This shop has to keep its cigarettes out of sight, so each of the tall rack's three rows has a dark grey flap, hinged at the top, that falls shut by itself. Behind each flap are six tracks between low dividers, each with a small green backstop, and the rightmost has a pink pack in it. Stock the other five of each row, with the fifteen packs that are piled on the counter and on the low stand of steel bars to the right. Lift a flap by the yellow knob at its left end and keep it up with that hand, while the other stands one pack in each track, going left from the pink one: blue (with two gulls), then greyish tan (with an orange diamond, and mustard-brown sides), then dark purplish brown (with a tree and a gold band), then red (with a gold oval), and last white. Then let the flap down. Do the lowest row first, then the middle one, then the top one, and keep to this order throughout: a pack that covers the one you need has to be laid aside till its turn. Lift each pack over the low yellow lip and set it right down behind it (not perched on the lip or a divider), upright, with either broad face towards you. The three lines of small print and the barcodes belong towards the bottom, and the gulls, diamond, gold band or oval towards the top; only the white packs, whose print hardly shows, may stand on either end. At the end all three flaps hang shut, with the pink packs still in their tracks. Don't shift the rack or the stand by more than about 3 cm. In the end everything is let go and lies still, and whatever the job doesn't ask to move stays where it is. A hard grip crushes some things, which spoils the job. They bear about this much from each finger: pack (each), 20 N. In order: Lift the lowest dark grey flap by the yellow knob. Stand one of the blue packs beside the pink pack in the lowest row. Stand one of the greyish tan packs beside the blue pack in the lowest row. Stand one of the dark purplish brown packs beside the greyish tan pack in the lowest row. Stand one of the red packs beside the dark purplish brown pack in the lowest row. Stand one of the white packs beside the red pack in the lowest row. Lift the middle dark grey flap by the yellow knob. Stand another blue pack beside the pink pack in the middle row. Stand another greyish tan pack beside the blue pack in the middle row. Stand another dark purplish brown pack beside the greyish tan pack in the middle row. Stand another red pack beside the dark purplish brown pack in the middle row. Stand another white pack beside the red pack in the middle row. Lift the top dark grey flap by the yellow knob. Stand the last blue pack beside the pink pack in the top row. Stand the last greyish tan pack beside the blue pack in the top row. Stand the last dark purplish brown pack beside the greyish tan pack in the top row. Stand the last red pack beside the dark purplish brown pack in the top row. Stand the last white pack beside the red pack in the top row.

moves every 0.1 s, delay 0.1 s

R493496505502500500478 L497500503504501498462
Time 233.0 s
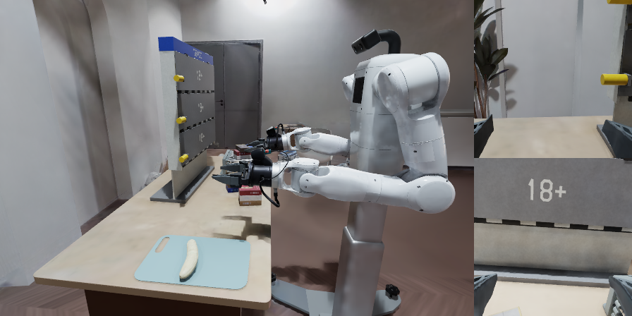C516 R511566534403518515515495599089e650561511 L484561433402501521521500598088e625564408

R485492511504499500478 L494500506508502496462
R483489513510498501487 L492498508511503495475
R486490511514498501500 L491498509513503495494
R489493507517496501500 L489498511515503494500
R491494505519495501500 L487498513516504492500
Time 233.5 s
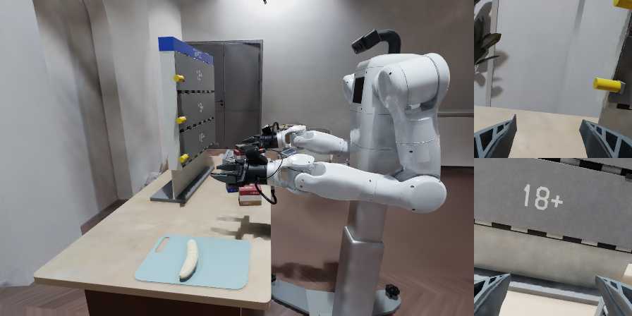C516 R505562539402516516512480597068e646562518 L481561436404506526525481595050e621565411

R493497504519495501500 L486496513517504493500
R494497502519495501500 L486495513517504493500
R495498502519495501500 L487497514518504492500
R495498503519495501500 L486495513518504493500
R495499503519495501500 L486496514518504493500
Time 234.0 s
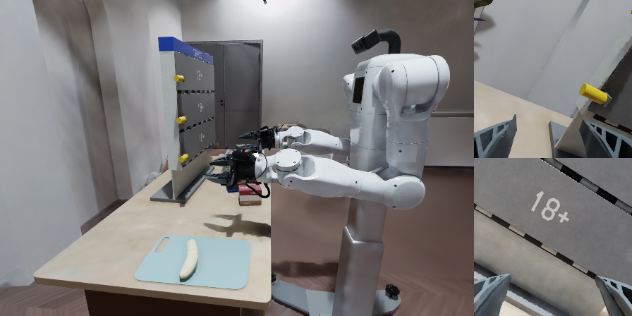C516 R502560541401509511505448585068e645561530 L475561443407511536526449582050e613565418

R495498503519494501500 L486496514517504493500
R496498503519493501500 L486495515518505493500
R496498503520493501500 L486495514518505493500
R495499503519493501500 L486495514518504493500
R497499502511496500500e497494513 L491496509510502496500e488499500
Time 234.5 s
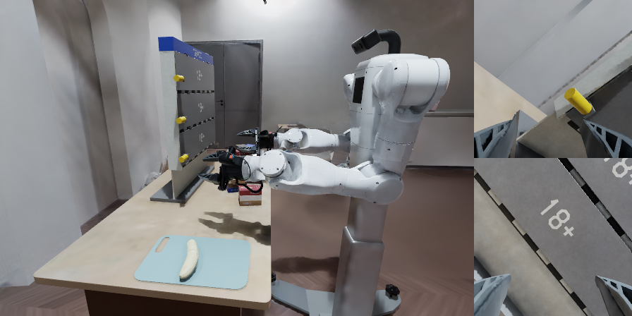C516 R500559542400504502498422562068e644557541 L469561449412511547523423560050e603565425

R497498503511496500500 L491496510510503496500e487499498
R496497502516494501500 L489499509514504493500
R496498504519493501500 L486498512517504492500
R496498504518492501500 L486495516518504493500e480496505
R495498504518492500500 L486495515518504492500e480496500
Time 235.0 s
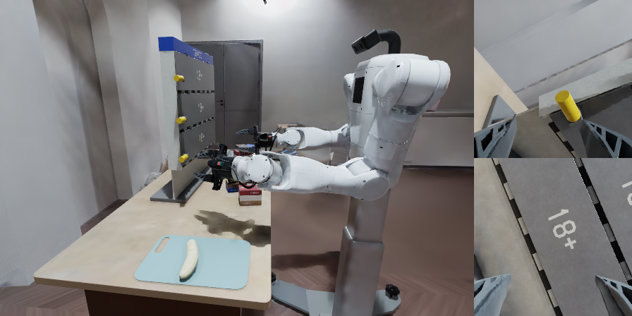C516 R498558543400503493494408539068e642552550 L464561455417508555515408537050e595563429

R495498505519492500500 L486498512516505492500
R496498504518491500500 L486497511516505493500
R496498506518490500500 L485496514517504493500
R496497506518490500500 L484495516517504493500e479494496
R496497508518491500500 L479495521511503495500e477495489
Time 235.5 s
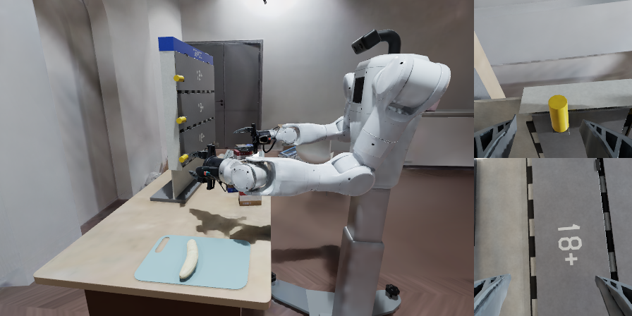C516 R496557545403508478491401505068e638545561 L457560462422502563503400506050e586560431

R496497507517490500500 L475500517502501498500
R496497508517490499500 L477498515
R496497509517490499500 L480496514
R497497509517489499500 L489496507
R497497509517489499500 L496497502e495499492
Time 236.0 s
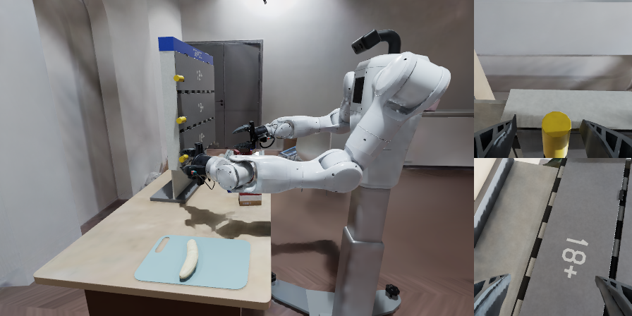C516 R495557548408517465491403476068e634537569 L448561470423501564499400500050e576557429

R497497511517489499500 Le499501491
R498497511516489499500 L500503497
R498497512516489499500 L500503498
R498496512516488498500
R498496514515488498500
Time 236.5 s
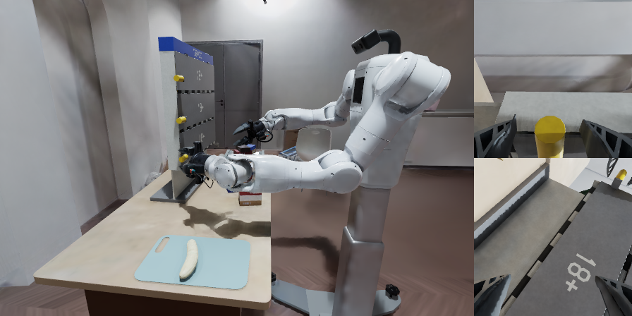C516 R495557552419534452498417445068e627528575 L447560470423500564500400500050e575557427

R498495515515489498500
R500497515515489497500
R500496515515488497500
R501496517515488497500e481478507 Le499501493
R501495518514488497500e481475507 Le499501493
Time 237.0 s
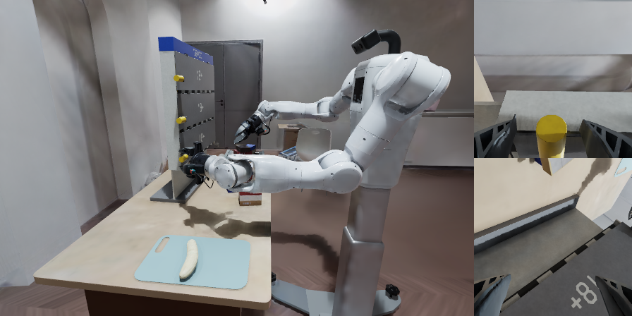C516 R496558558433553447508435425068e618522577 L447559471423500564500400500050e575557427

R503497521515488496500 L499502497
R502497520514488496500
R502496519514488497500 L500499502
R503497518514487496500 L500498501
R504497518514487496500
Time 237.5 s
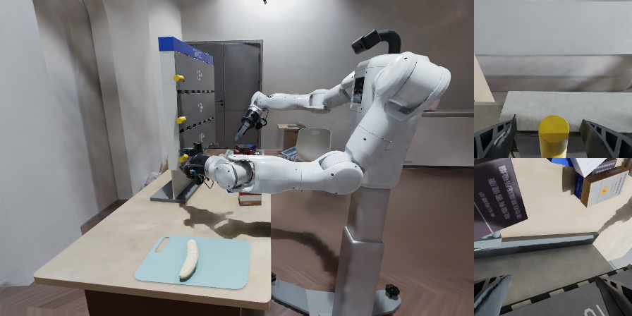C516 R499558568451571450523456413068e608512579 L447560470423500564500400500050e575557425

R503497519514488496500e480476499
R504498519514488496500e481477498
R505498520514487495500
R505498519514487495500
R505499519514488495500
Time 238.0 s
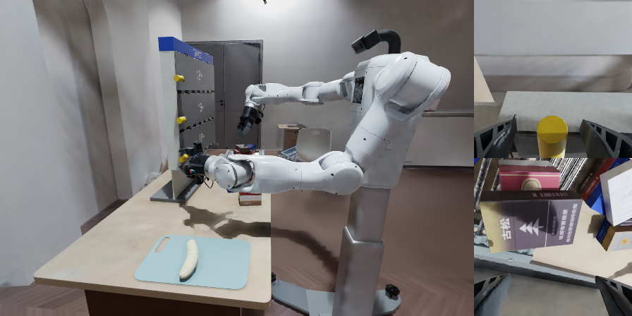C516 R503559578469587461541475412068e599503578 L447560470423500564500400500050e575557425

R506500518514487495500
R506501518514487495500 Le500501494
R506501517514487496500 Le500501494
R506501517514487496500e491481496 L500502498
R506501516514487495500e492480496
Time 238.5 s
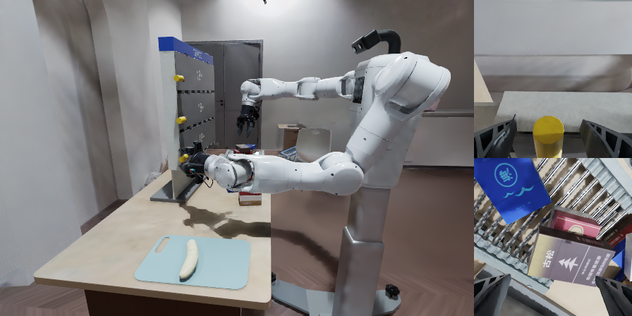C516 R507561588485597479560492420068e592497575 L447559470423500564500400500050e575557424

R507500520516487495500 L501501502
R506501517514487496500
R506502514514487496500
R506502513514487496500
R506502514514486496500e501484500
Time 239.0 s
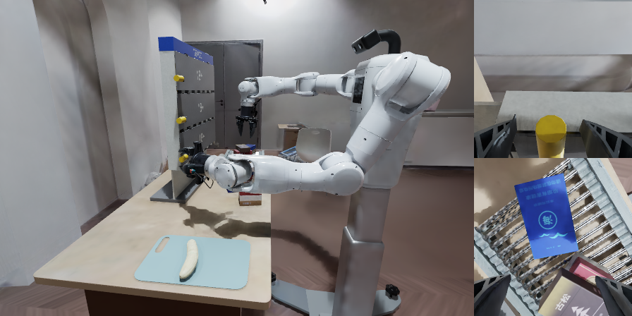C516 R511562597495600503577506436068e590491574 L447560470423500564500400500050e575557424

R507504516512488497500e502483500
R507502516511491497500
R504501510507494498500
R503503507503497500500
R502505506
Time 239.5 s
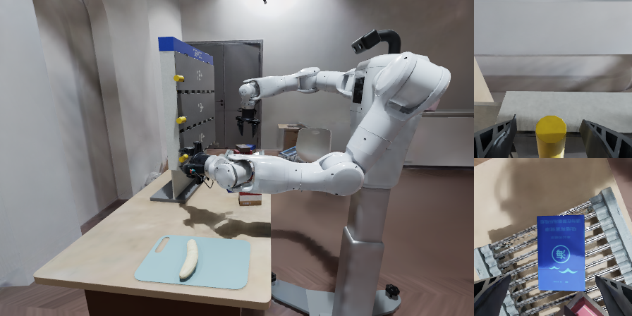C516 R514564603498598520586511451068e591486574 L447560470423500564500400500050e575557424

R503506506501499500500e498492498
R502507505e496489496
R501503508
R501503506
R501503503
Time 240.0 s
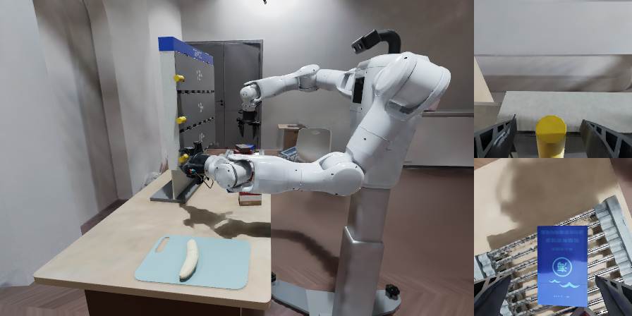C516 R515566606498598521587512452068e590484574 L447560470423500564500400500050e575557424

R500502501
Re497494498
Re498494498
R499498502
hold
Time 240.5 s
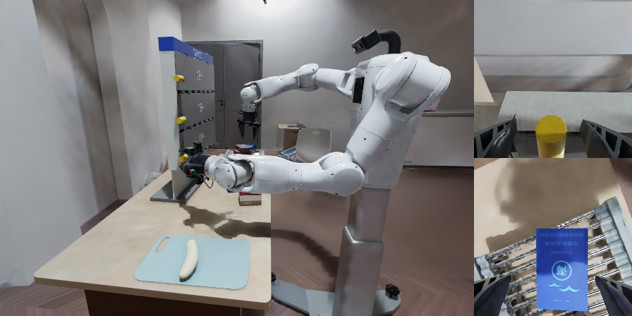C516 R515567606498598521587512452068e590483573 L447560470423500564500400500050e575557424

hold
hold
hold
hold
hold
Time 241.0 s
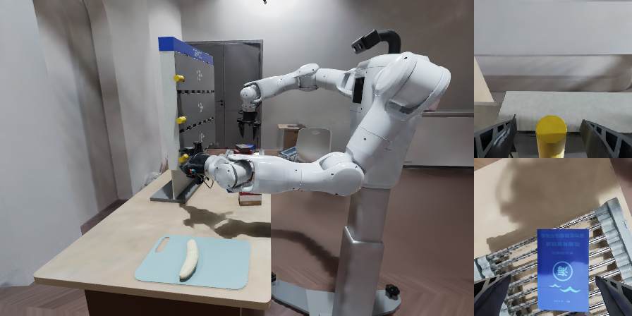C516 R515567606498598521587512452068e590483573 L447560470423500564500400500050e575557424

R500500500500499500509 L501499500500500500466
R500500500500499500509 L501498501500500500466
R500500500501500500505 L501497501500500500479
L502499501
Re497493497 L501500502
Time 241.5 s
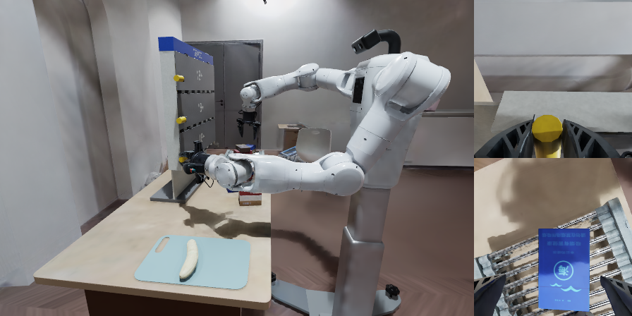C516 R515567606498598521587512453075e590483573 L447559470423500564500400500020e576558424

Re497493497
R500498502 L507498501500501500507
L513497500
R501501499 L520494498
L523492498
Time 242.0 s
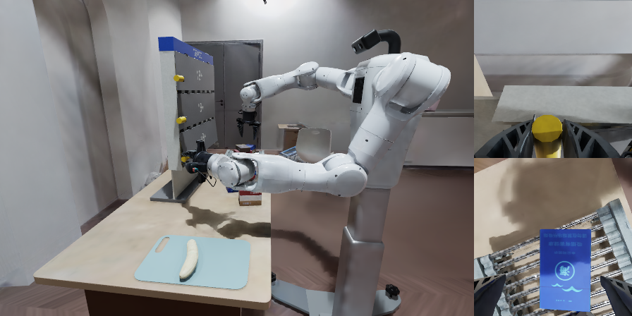C516 R515567607498598522587513453075e589482573 L449558470423501564500400501020e578558424

L527485497
L529480497
R501509498496499498500 L526474497
R502519497493499497500 L522471498e517505499
R504518500495500497500 L515478499e511504494
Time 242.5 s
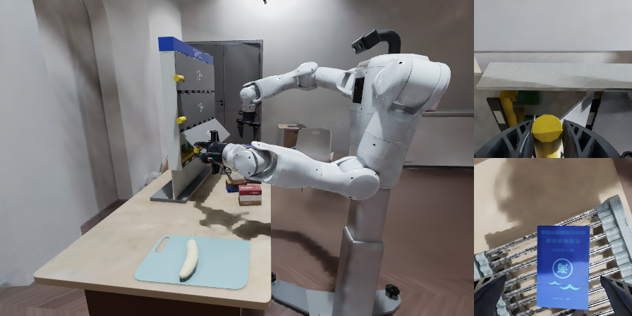C516 R515569606499598518588510453075e588483572 L462548468423501564499400500020e588562427

R504521501495500496500 L510475499
R503526499493500496500 L508471500
R504523500495500496500 L505471500
R504519502498500498500 L499471501
R501517502 L496471502e487497497
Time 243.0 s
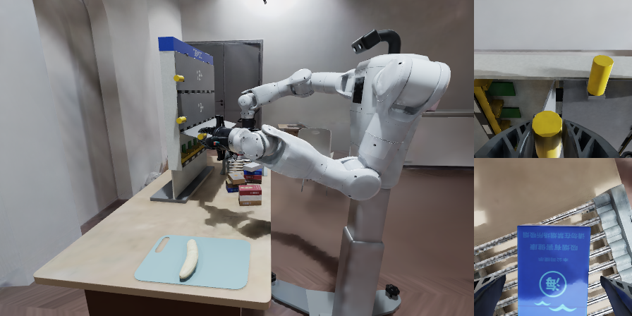C516 R516579606504600508589501454075e581491568 L466537467424502564498400501020e589562427

R502516501 L494470502e486497496
R501509500 L494476501
R500503500e496500496 L493480501
L493484501
R501499503 L494487501
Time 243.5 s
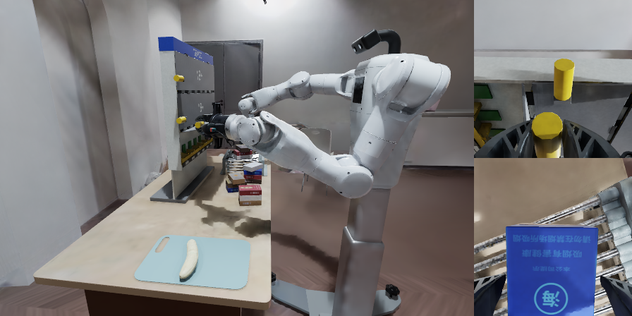C516 R516584605504600507589500454075e580494567 L463527468424501565499400500020e583560427

L496492501
L496493501
L495493501
L495493501
L495493501
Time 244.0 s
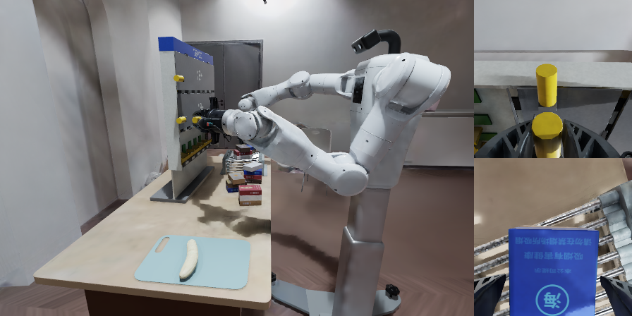C516 R516584606504600508589500454075e579493567 L461523468424500565500400500020e580559427

L496495501
L498497501
hold
hold
hold
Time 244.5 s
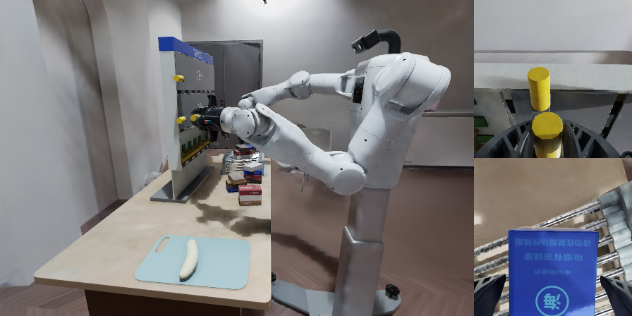C516 R516584606504600508589500454075e580493567 L460521468424500565500400500020e579558427

R500500500500500500494
R500500500500500500494
R500500500500500500488
R500500500500500500488
R500500500500500500488
R500500500500500500488
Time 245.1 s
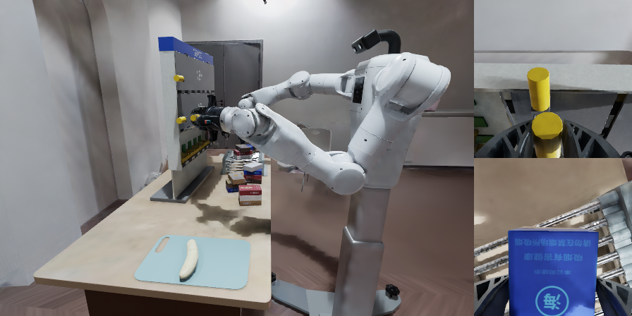C516 R516584606504600508589500454061e580493567 L460521468424500565500400500020e578558427

R500500500500500500488
R500500500500500500488
R500492500499501500494
R500483500499502501494
R500484501497504506494
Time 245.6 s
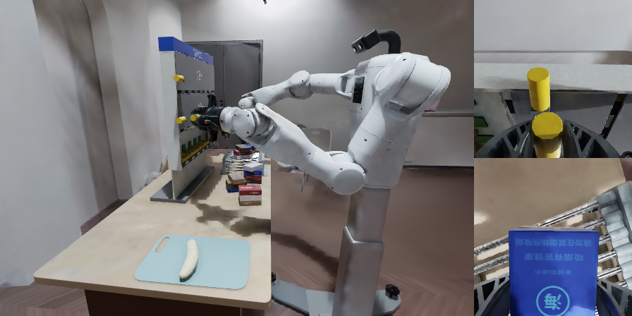C516 R516582606504600507588500453055e581492568 L460521468424500565500400500020e578558427

R501490500495506510504
R502493500494509512500
R501492499493509514500
R501490499492509515500
R502489499492510515500
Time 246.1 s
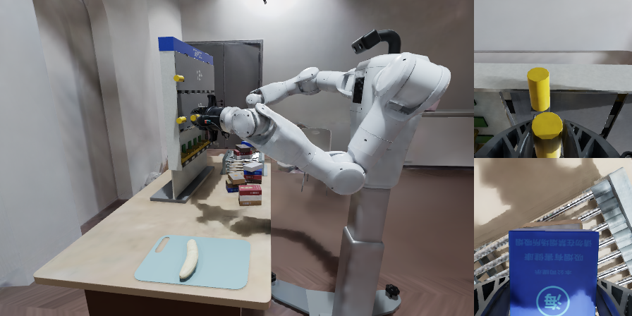C516 R517577606485599499580512441055e594488576 L460521468424500565500400500020e578558427

R501488498492510515500
R501487498492510515500
R500486497492510515500
R499486496492510515500
R497485495492510515500
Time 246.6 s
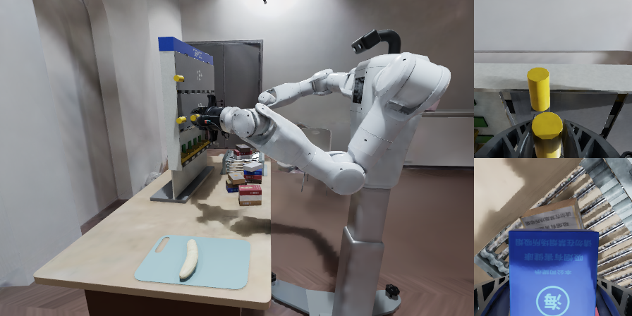C516 R517572606460591492565521427055e612489582 L460521468424500565500400500020e578558427

R497485494492510515500
R495484491493509515500
R493485489493509515500
R489485486492509515500
R488486484492509514500
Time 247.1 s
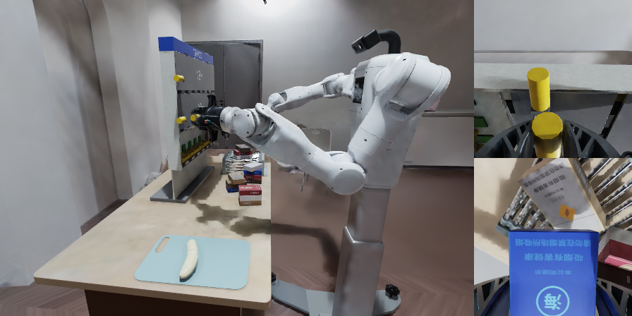C516 R513564602433573490541526413055e628493583 L460521468424500565500400500020e578558427

R484488479493509514500
R481489475493509515500
R479492472493508513500
R479494473494508512500
R483497477496505508500
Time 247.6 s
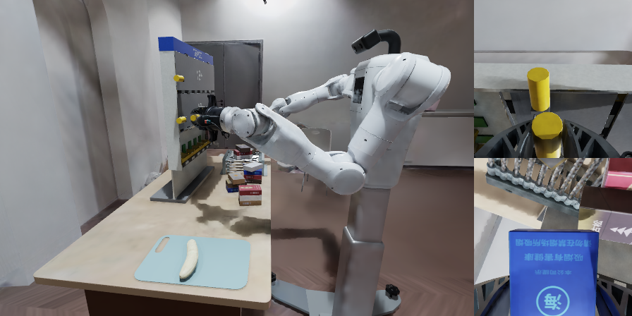C516 R503556592414551496517522404055e632495583 L460521468424500565500400500020e578558427

R483499476496504507500
R477496475495505510500
R478498473495504508500
R478500474496505508500
R475498473496505510500
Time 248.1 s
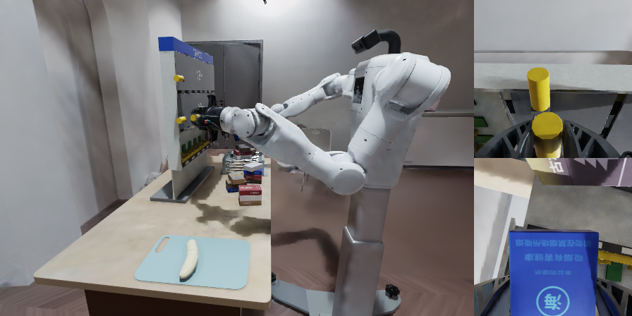C516 R493553582407536503503516401055e623494583 L460521468424500565500400500020e578558427

R477501471495504508500
R477501474495505509500e468509495
R474499474495506511500e466513493
R479503477496504508500
R482503481497503506500
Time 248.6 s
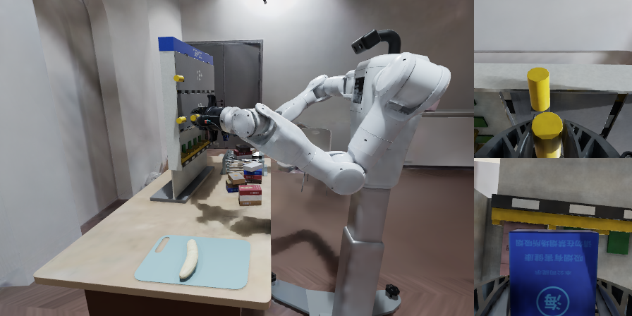C516 R480551570402518512490507401055e608497581 L460521468424500565500400500020e578558427

R483501487497504506500
R484500487497503505500
R487501490498502504500
R489500494499501503500
R491501496
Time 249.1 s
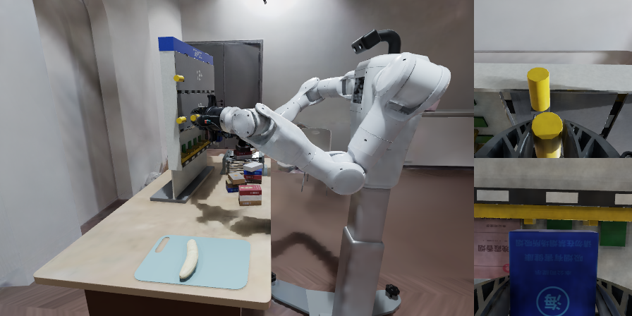C516 R473551565402510517483501401055e597500578 L460521468424500565500400500020e578558427

R491500498
R491500498
R491500497
R492500497
R494500497
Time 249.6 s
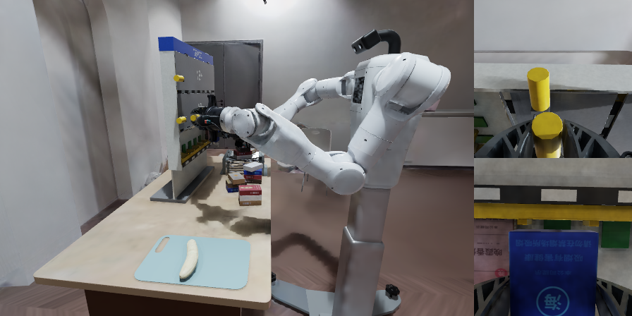C516 R469551565402509517483501402055e594501576 L460521468424500565500400500020e578558427

R497500498
R498501498
R499500498
R499500497
R499500497
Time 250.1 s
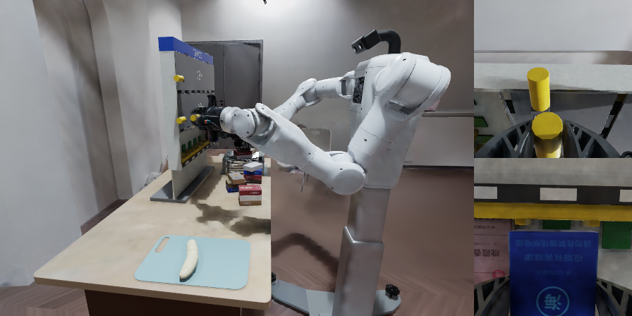C516 R468551565402509517483501402055e593501576 L460521468424500565500400500020e578558427

R499500498
R499500498
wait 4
R493500500
R485500501
R479499502499500501500
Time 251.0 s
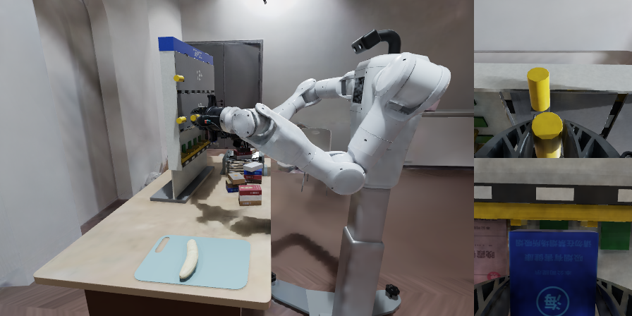C516 R466551565402509517483501401055e592502575 L460521468424500565500400500020e578558427

R477499503
R479499504
R481500504
R485500503
R487501502
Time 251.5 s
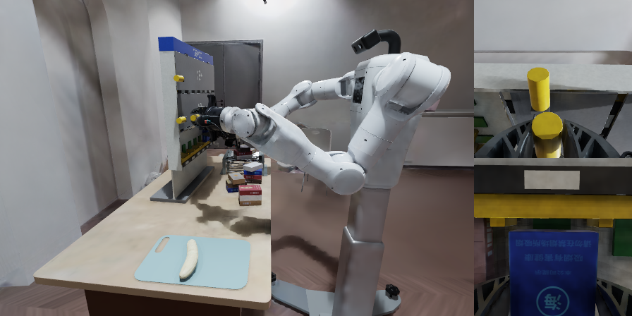C516 R456551566402509517483500401055e585504570 L460521468424500565500400500020e578558427

R491502502
R495503502
R498507501
R499509500
R500506500
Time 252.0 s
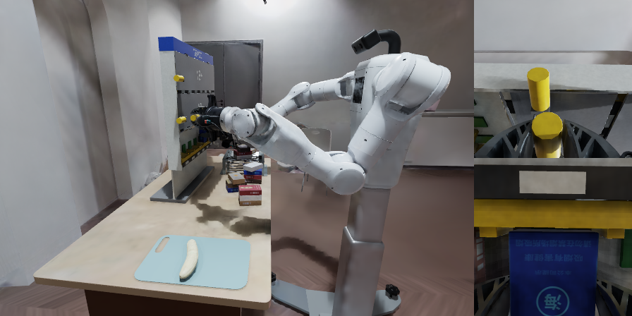C516 R452553567402509517483500401055e582506568 L460521468424500565500400500020e578558427

R501505500
R500506501
R500508500
R500505500
R500504500
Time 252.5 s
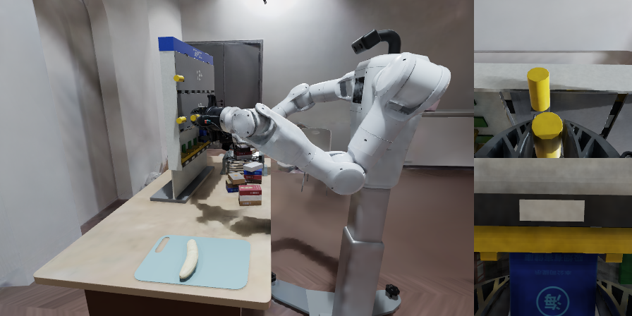C516 R453556567402509517483500401055e581508567 L460521468424500565500400500020e578558427

R500505500
R500504500
hold
hold
hold
